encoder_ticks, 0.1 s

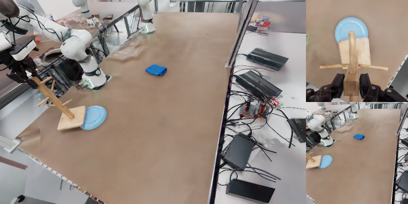R joints 7 -59 -53 -128 -43 83 -59, 386 124 361, 0 0 -100, 87 48 0, 25. Camera 588 880 734, -55 -35 -76, -41 91 -11
2131,1374,1448,589,1555,2996,1379,25

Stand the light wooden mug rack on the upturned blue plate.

2150,1382,1470,572,1578,3003,1377,0
